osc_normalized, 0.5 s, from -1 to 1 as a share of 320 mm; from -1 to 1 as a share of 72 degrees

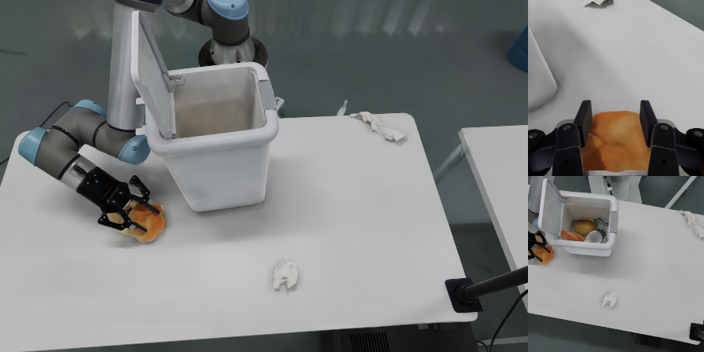R 635 96 56, 4 87 -49, 100 -5 0, 47. Camera 797 476 864, -43 -19 -88, -42 91 1

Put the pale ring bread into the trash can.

[0.000, 0.000, -0.015, 0.000, 0.000, 0.000, -0.09]
